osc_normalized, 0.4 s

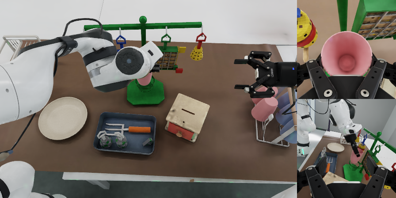R 381 -258 374, 13 98 -17, 97 -9 24, 84. L 530 40 214, 60 -5 -80, -7 -100 2, 77. Camera -14 -2 856, 52 2 -85, 3 -100 0

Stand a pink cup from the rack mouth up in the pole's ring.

[0.001, -0.002, 0.000, 0.000, 0.000, 0.000, -0.91, 0.012, 0.000, -0.131, 0.029, 0.162, -0.031, 0.14]
